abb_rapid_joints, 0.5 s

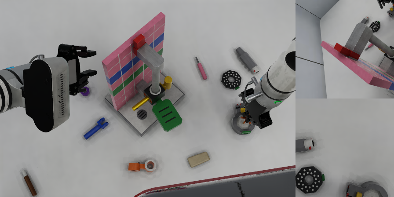R joints 45 89 -143 -73 64 66 -237, 311 -213 62, 1 1 -100, -97 -26 -1, 8. L joints -39 -64 145 99 -72 -15 64, 410 118 236, 48 -57 -67, -75 14 -65, 30. Camera 100 55 831, 35 -6 -93, -16 -99 0
T_ROB_R: MoveAbsJ [44.5,88.9,-143.2,-73.4,63.6,66.2,-237.0], vmax, fine, tool0;
T_ROB_R: g_MoveTo 8.4;
T_ROB_L: MoveAbsJ [-38.7,-63.6,145.1,99.2,-72.3,-14.9,63.6], vmax, fine, tool0;
T_ROB_L: g_MoveTo 30.0;

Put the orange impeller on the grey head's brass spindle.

T_ROB_R: MoveAbsJ [44.2,89.9,-143.7,-71.8,63.3,65.2,-237.7], vmax, fine, tool0;
T_ROB_R: g_MoveTo 0.0;
T_ROB_L: g_MoveTo 30.8;
